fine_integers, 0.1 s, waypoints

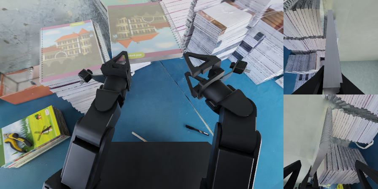R 479 -115 495, 87 48 -6, 12 -33 -94, 99. L 508 79 505, 98 -18 5, -5 0 100, 18. Base. Camera 218 27 784, 49 0 -87, 0 -100 0
47881,-11515,49487,-16356,6081,-10692,9928,50849,7880,50521,12572,10355,11035,1769,0,0,0

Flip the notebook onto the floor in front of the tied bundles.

47997,-10701,49816,-15893,6440,-10560,9928,50817,7906,50422,12592,10389,10997,0,-1,7,6
